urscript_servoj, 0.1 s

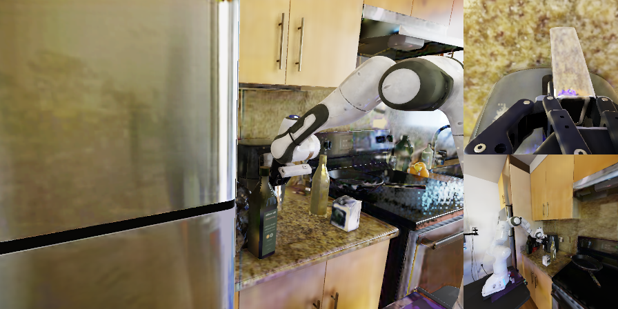R joints 30 19 -22 -114 8 151 1, 676 100 129, 29 0 -96, 1 100 0, 31. Camera -168 653 507, 90 -37 -22, -38 -93 1
servoj([0.5287, 0.3383, -0.3847, -1.9943, 0.1453, 2.6414, 0.0242])
rq_move(163)

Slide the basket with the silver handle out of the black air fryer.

servoj([0.5748, 0.2463, -0.4135, -2.1274, 0.0912, 2.6859, 0.0698])
rq_move(255)
